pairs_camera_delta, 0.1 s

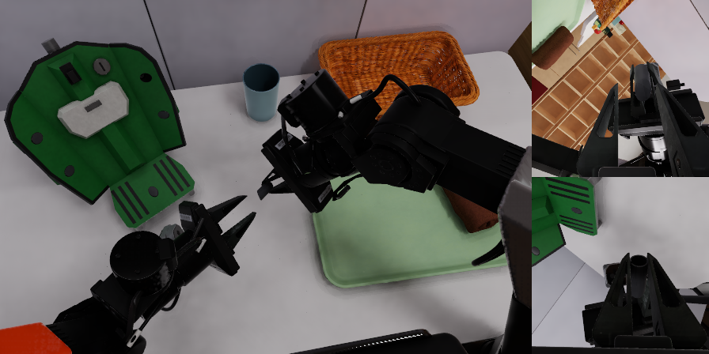R 4 15 560, -54 29 79, 62 77 14, 12. L -29 48 549, 67 -54 51, -42 -84 -33, 29. Camera 674, 0 -44 -90

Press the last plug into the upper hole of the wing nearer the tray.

R: grip=-12 | L: position x=+0 y=-5 z=-7 rotation rx=+1.2 ry=+1.0 rz=-0.6 grip=+1
